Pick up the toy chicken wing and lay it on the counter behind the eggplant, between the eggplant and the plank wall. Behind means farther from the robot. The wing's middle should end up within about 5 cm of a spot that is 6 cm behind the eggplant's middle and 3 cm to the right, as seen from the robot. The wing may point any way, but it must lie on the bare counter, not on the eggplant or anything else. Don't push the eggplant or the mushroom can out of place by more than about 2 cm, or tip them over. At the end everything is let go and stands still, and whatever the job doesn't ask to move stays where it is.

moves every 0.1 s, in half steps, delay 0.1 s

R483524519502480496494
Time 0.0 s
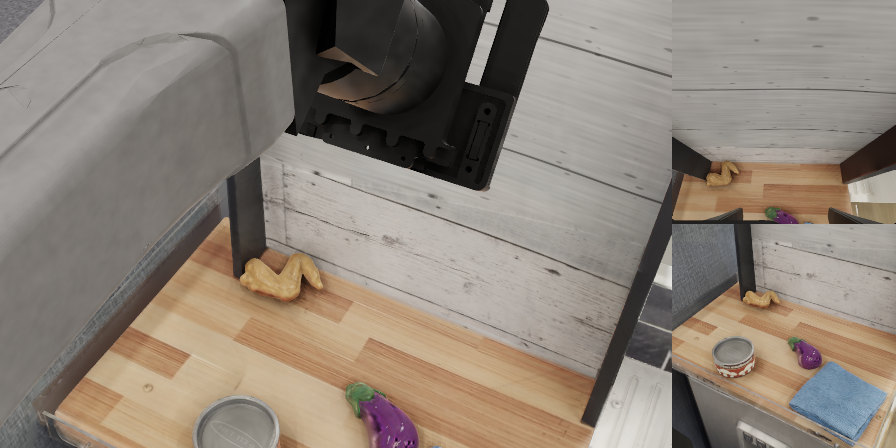C545 R513585351535566567589499454073

R464550540504458494494
R442592549500436492489
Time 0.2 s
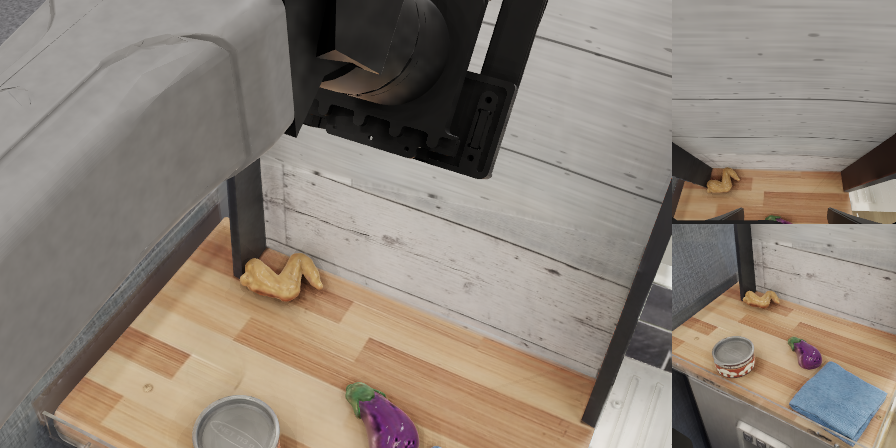C545 R513584354535561571590498457067

R424630549492422492500
R420638548490414490490
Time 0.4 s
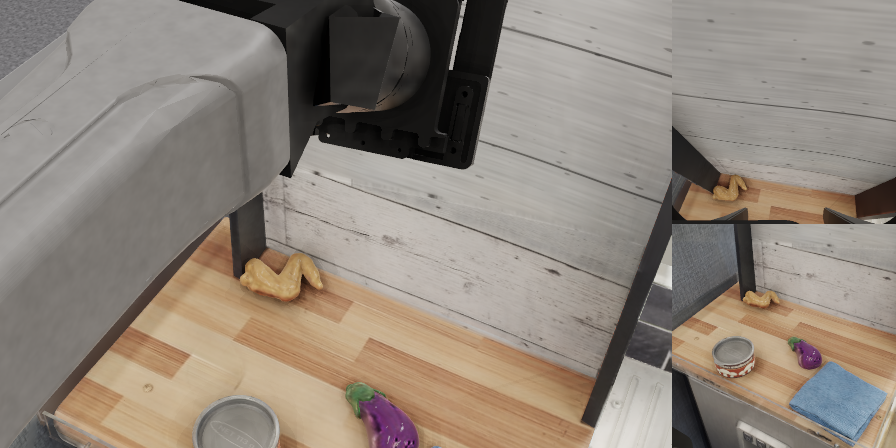C545 R510588359526557578596496471060

R422638553492410490500
R424646553493408488490
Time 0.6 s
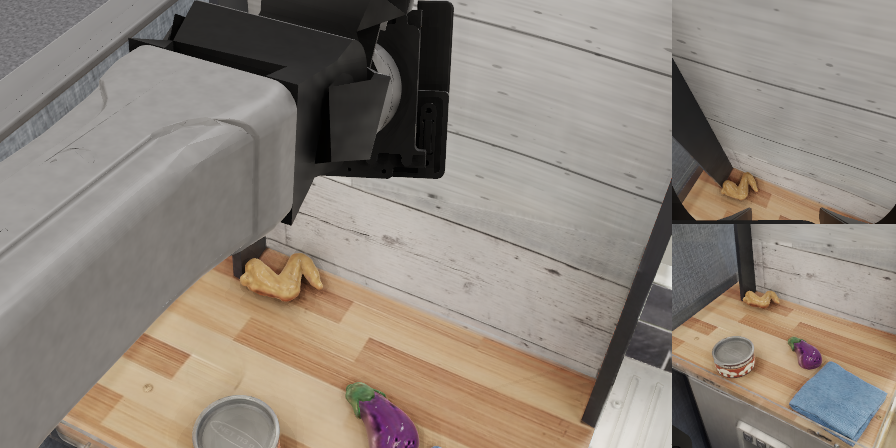C545 R505596364512555583599492490054

R424650547493406488500
R420654536493406488491
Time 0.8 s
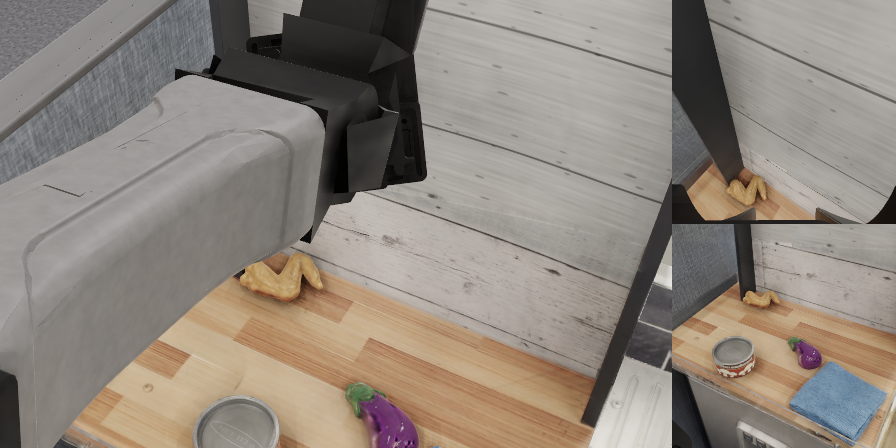C545 R501605370496554584599488512047

R421652529497408488500
R423638515498416490500
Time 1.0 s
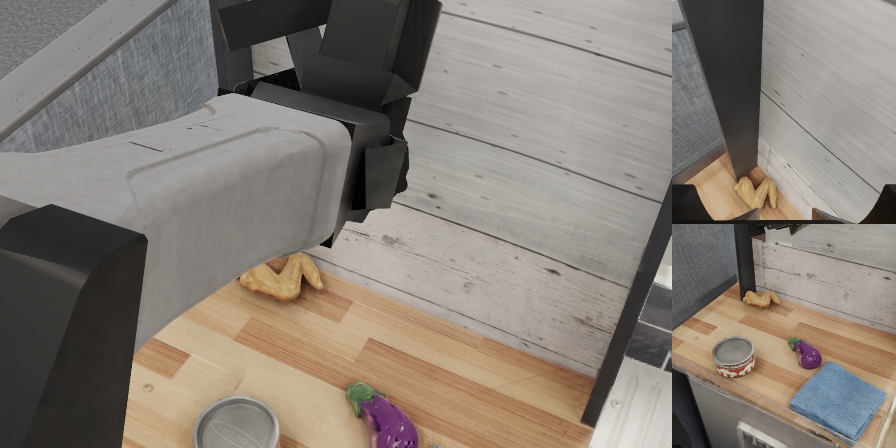C545 R497615375480555581593485533042

R430626501500424490500
R444598498502446494500
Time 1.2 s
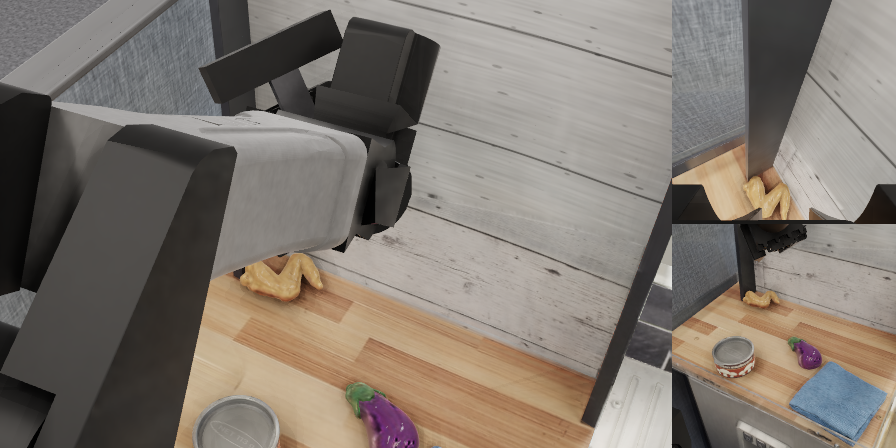C545 R492624378466556576584483551040

R456580500502464496500
R466560492498478500500
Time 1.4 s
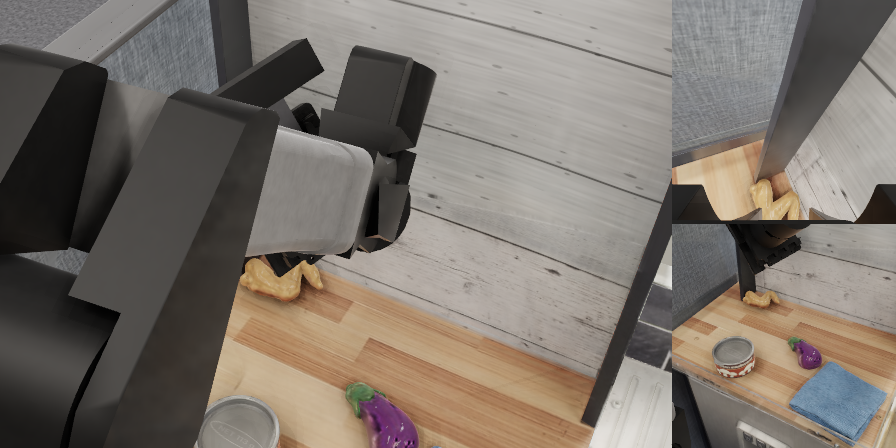C545 R489629380458555572577479561040

R473550483492486502500
R481544477490492502500
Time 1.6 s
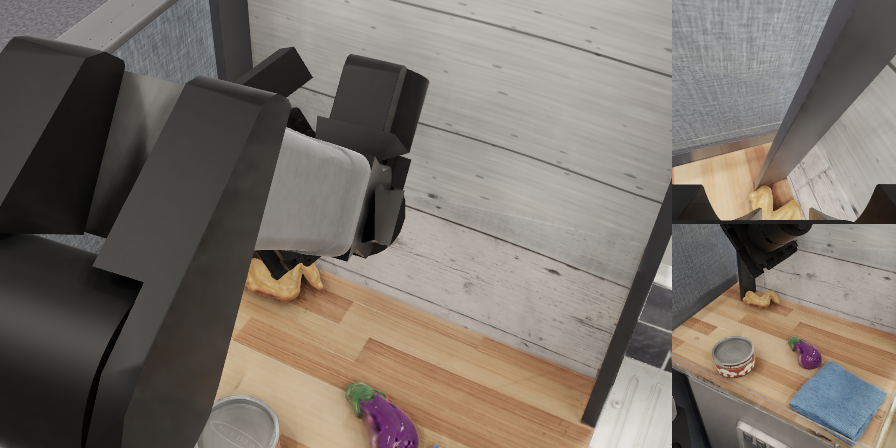C545 R488631381455554571574477564040

R483540477490494504500
R483542477490494504500
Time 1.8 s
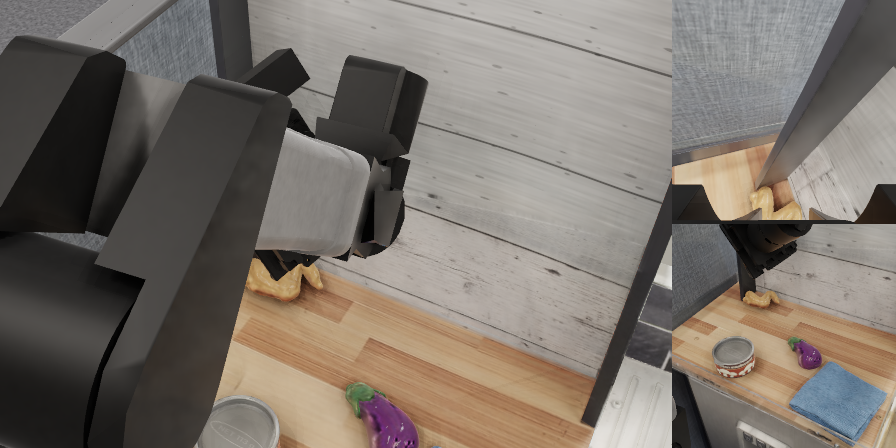C545 R487631381455554571573476564040

R483542477490496504500
R485536479490496504500
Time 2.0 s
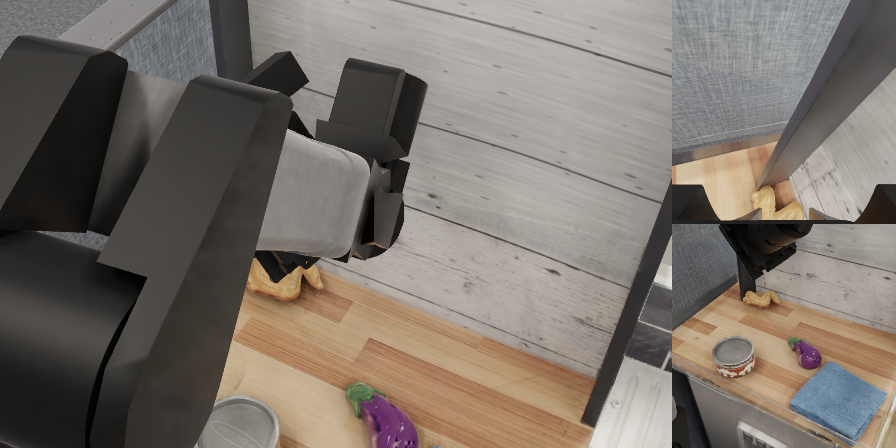C545 R487632380454554570573477565040

R491522488494498502500
R498508496
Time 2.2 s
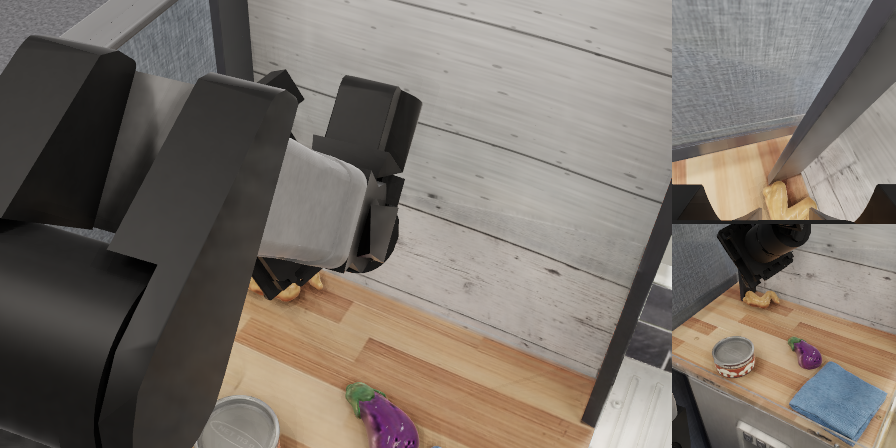C545 R486635378453556568572480566040

R498504496
hold
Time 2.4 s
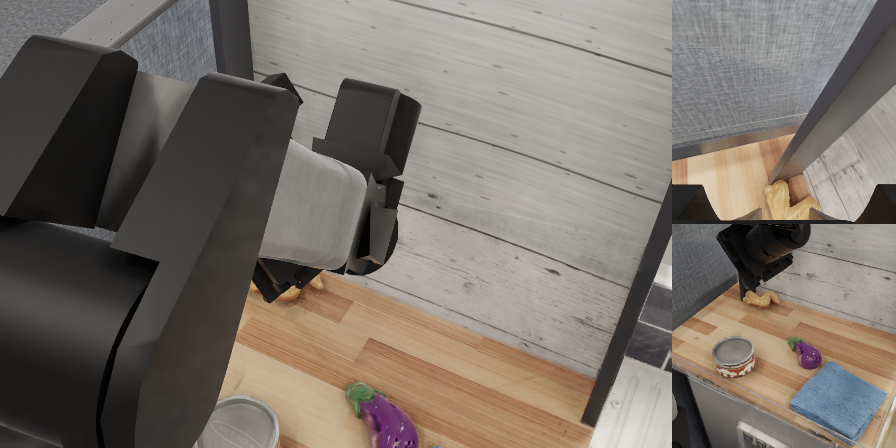C545 R485636378453556568572480567040

hold
hold
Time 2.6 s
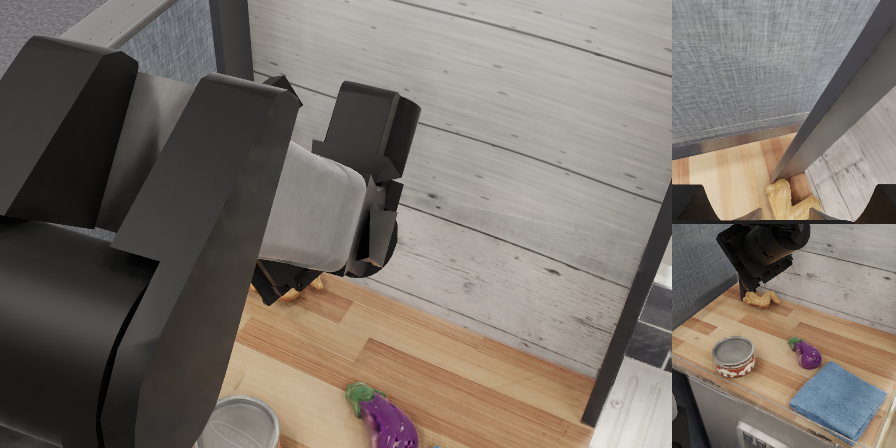C545 R485636378453556568572480567040

hold
R494518510500502500500
R489536516500504500500
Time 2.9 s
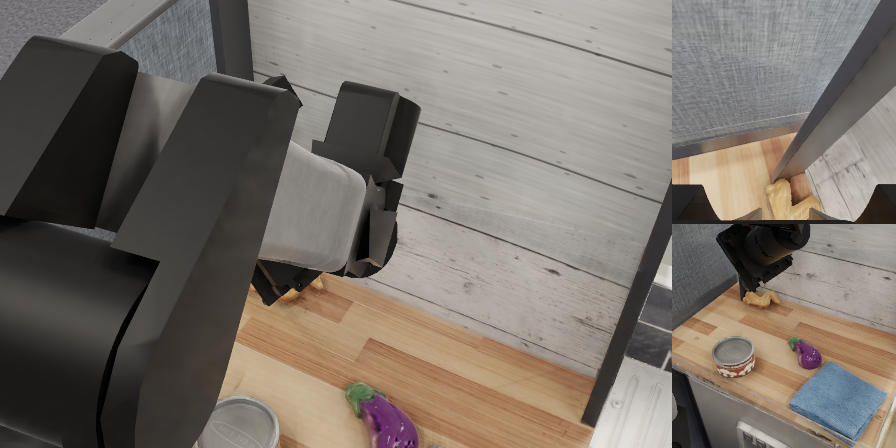C545 R485636378453556568572480567040

R490540510496506502500
R492542504492508504500
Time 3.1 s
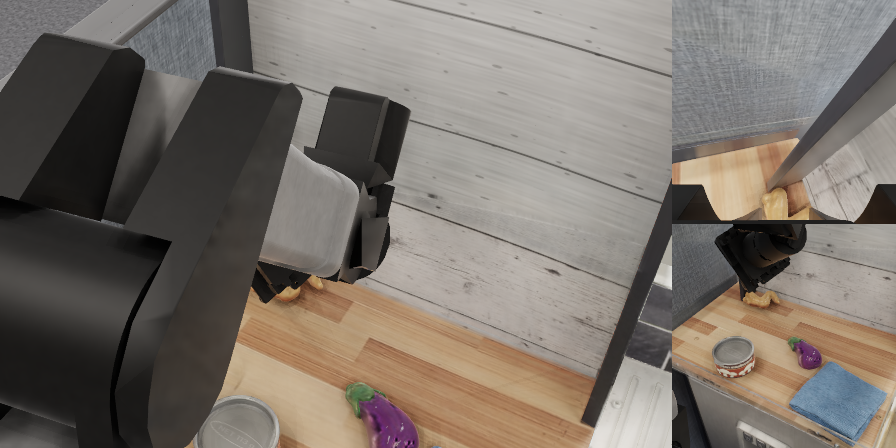C545 R484639380452555569571478567040

R498534510494508502500
R497530512496508500500
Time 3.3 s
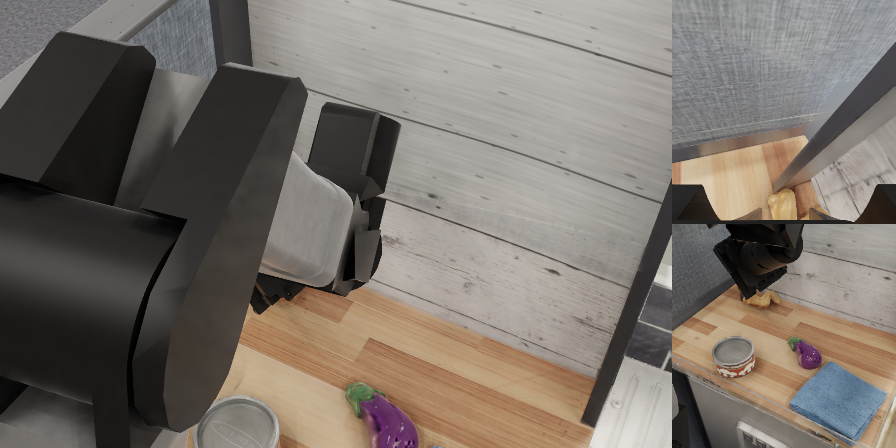C545 R483642381452555568571479567040

R500526508496508500500
R502522506496508500500
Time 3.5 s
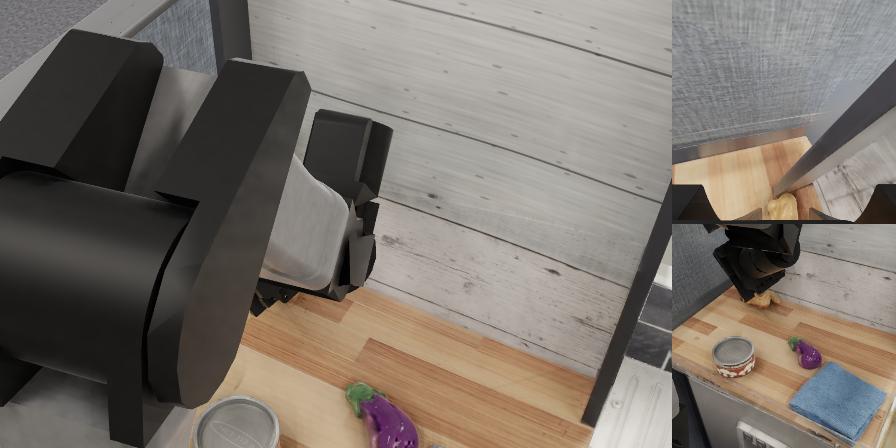C545 R482644382452555568571479567040

R504520506496508502500
R502520506496506502500
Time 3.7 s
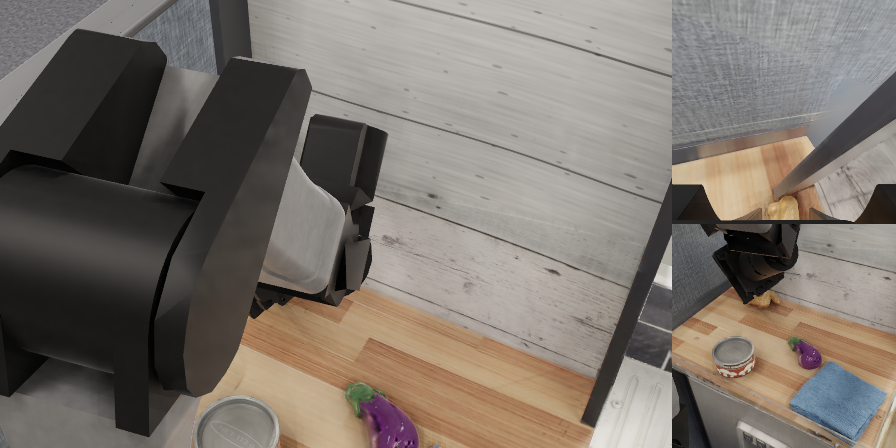C545 R481645382452555569571478567040

R500520506494506502500
R500518506496506500500
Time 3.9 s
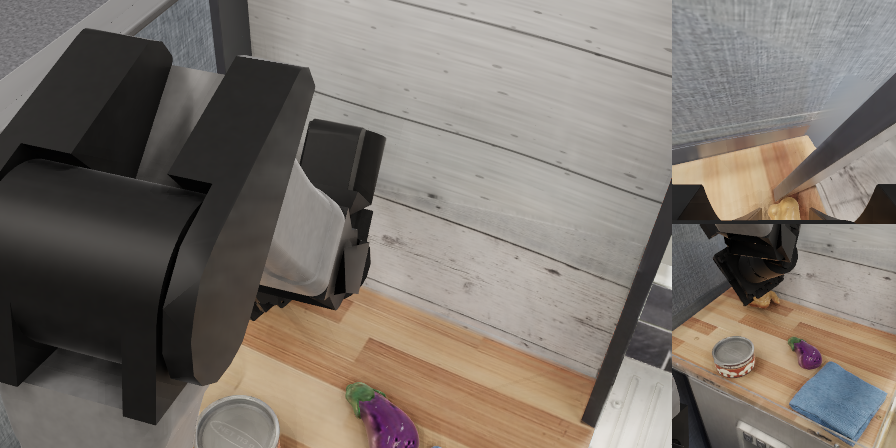C545 R481647383452555568572479567040

R504514508498506500500
R506508506498506500468
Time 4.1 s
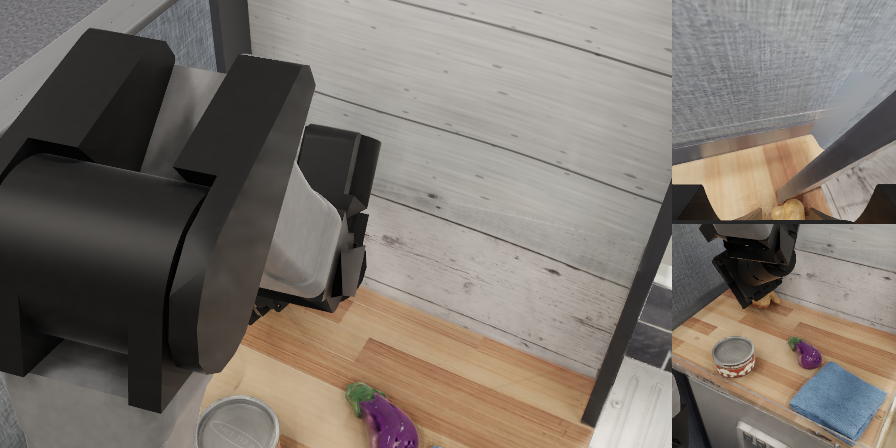C545 R480648383452555568571479567040

R506506502496506500468
R508502502498506500481
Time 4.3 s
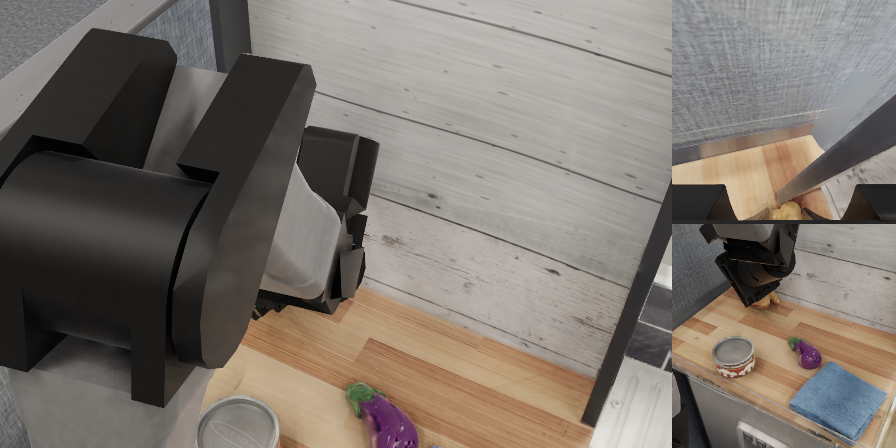C545 R480649383452555568571479567027

R508502502498506500483
R508502502498506500483
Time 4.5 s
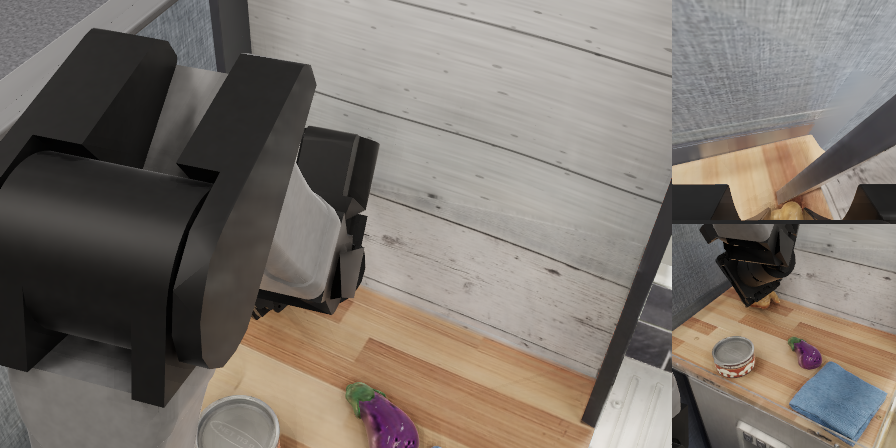C545 R480649383452555568572479567025

R506502502498506500483
R506502502
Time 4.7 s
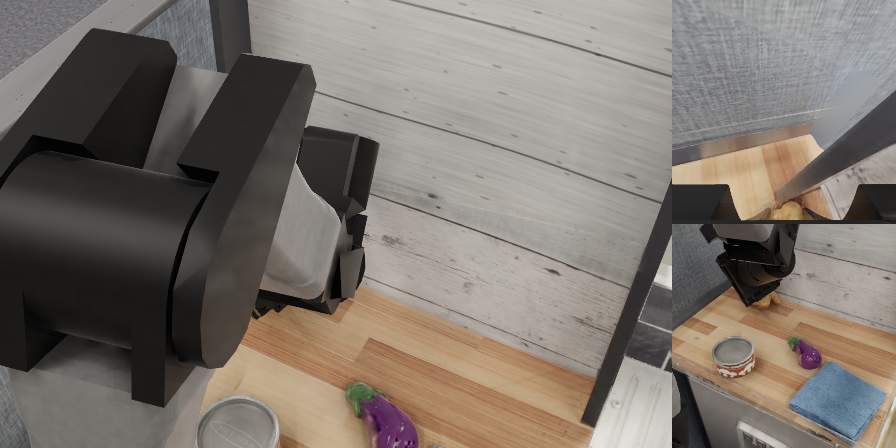C545 R480649383453555568572480566025

R506502502
R504502502
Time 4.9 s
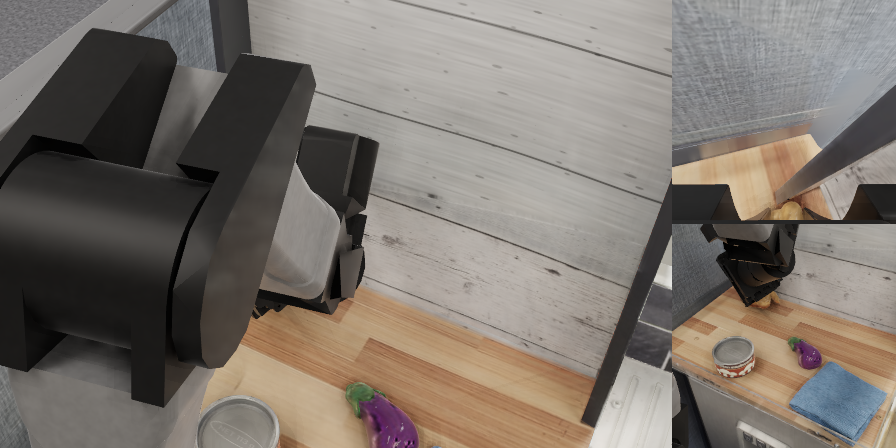C545 R480649383453555569573480566025

R504502502
hold
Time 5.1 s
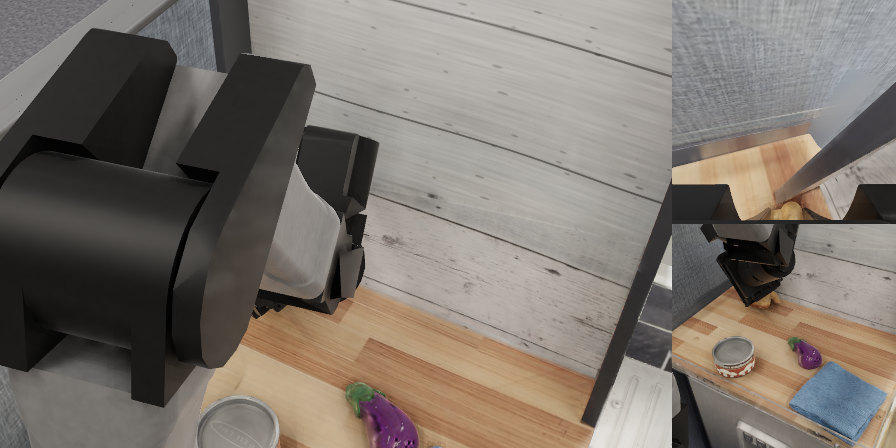C545 R480649383453555569573481565025

R506456498510502496490
R510410494520504493490
R529400469518528493490
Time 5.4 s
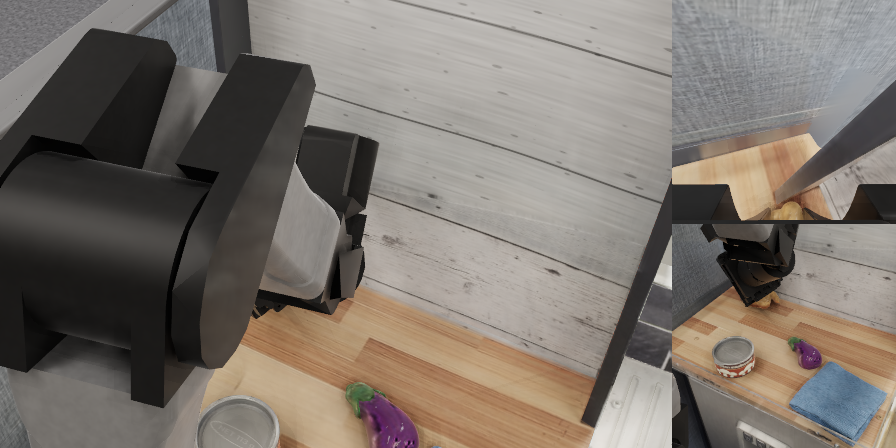C545 R481648383454556569574480565025

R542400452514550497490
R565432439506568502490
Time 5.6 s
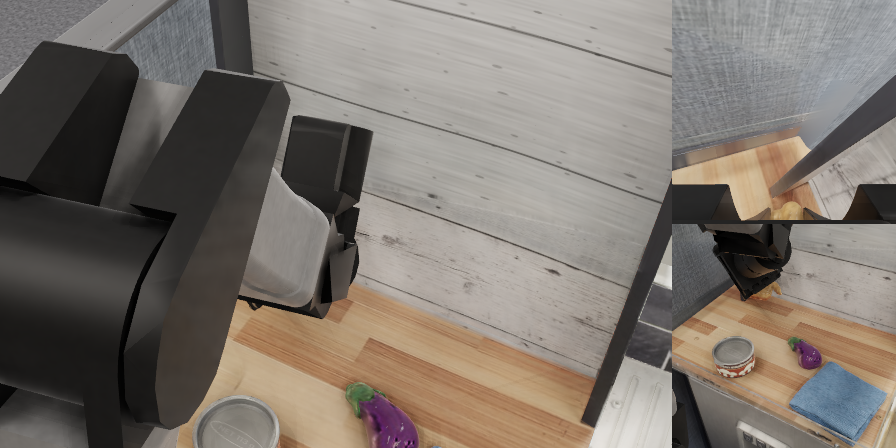C545 R482640380461553575577474559025

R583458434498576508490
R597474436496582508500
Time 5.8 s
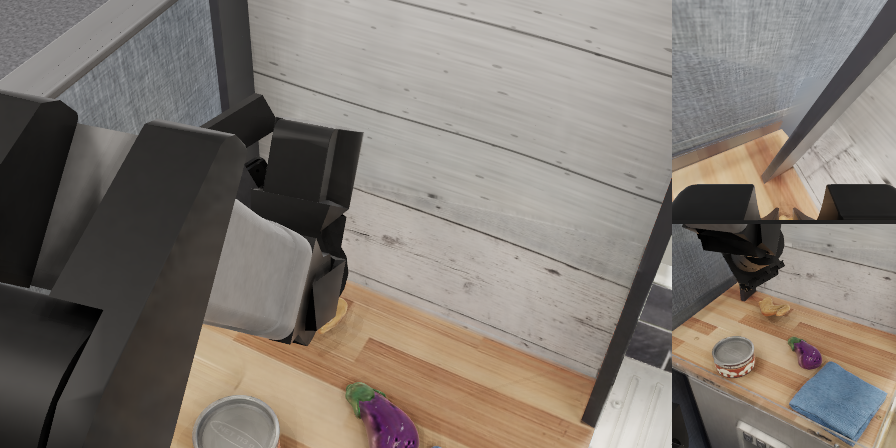C545 R487636376474553581586473544006

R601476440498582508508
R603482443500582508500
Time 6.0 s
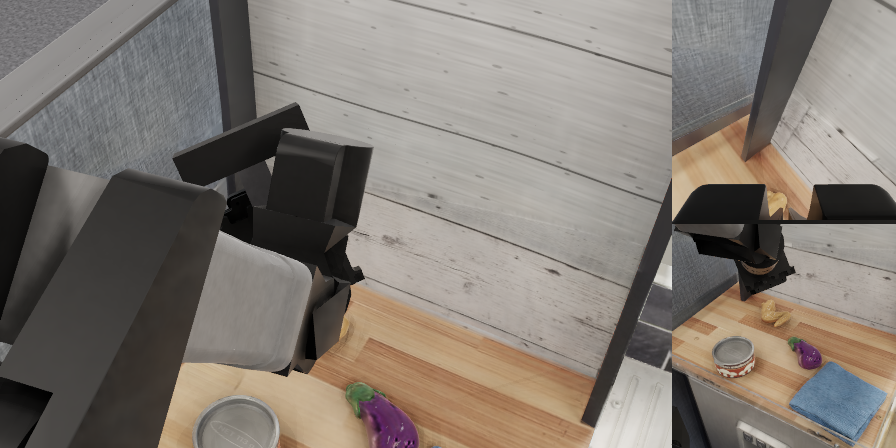C545 R494635371491554584593475526005

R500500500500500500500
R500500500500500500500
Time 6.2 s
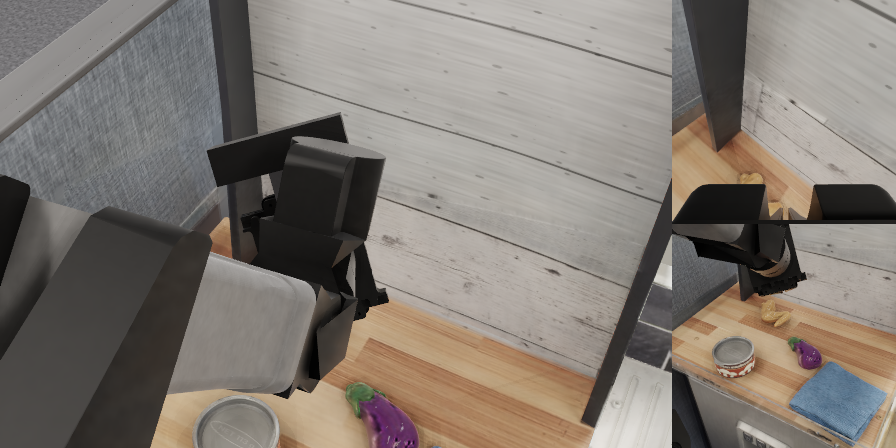C545 R501634367505555583597477509005

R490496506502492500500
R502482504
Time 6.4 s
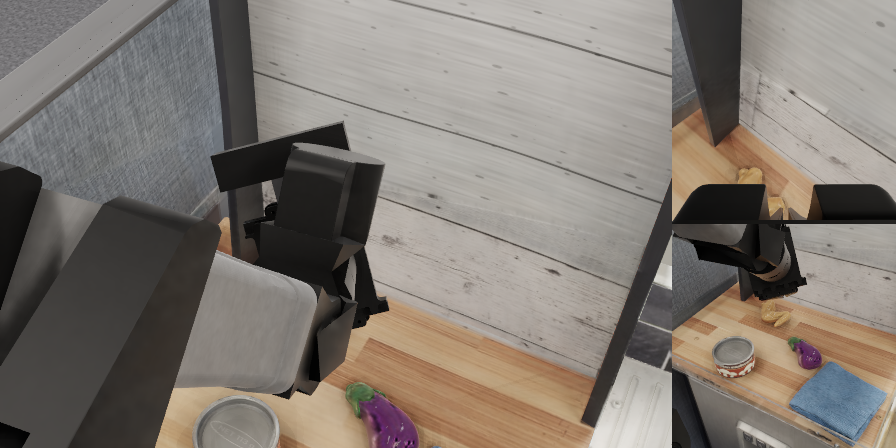C545 R501636367505557582597477510005

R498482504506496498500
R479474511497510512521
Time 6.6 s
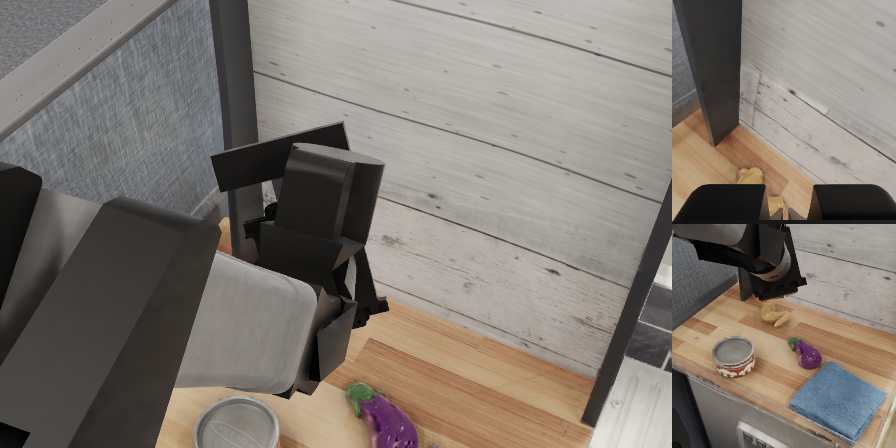C545 R501636367505557582597477510005

R461468518491526524521
R455466532491538532529
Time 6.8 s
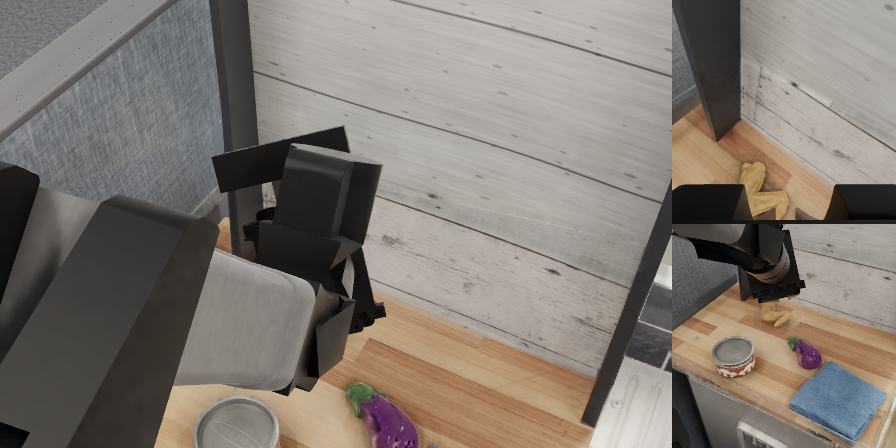C545 R499638365505562578598481509022

R460462546496546534517
R478486541497542528512
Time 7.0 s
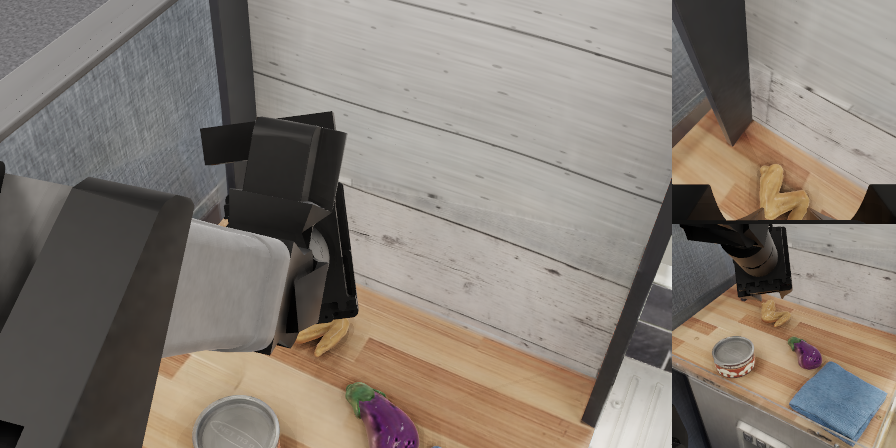C545 R494637367507566575599489501042

R489508532497534524500
R497504522499520514500
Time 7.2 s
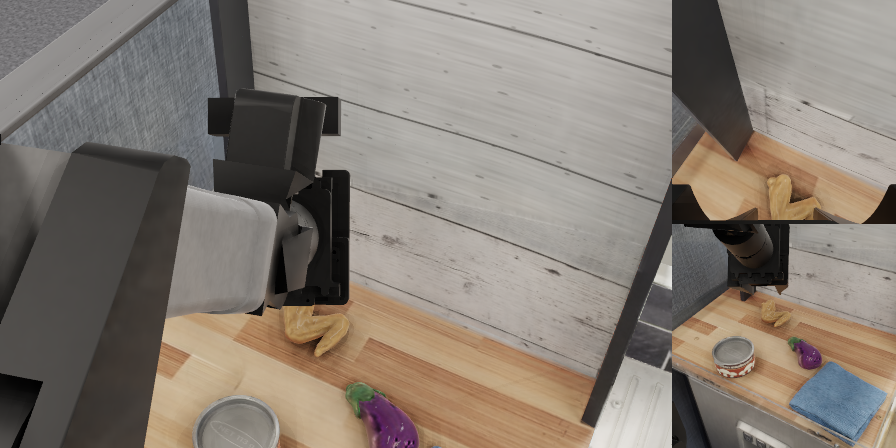C545 R492638370510569572599495491047

R497490518504510508500
R497476520508502504500
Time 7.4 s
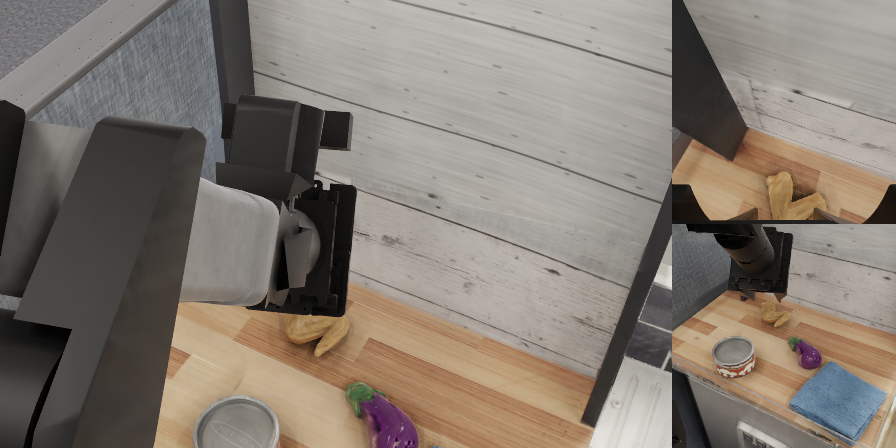C545 R493641369512571569599498485047

R495472520508500502500
R495474520508498502500
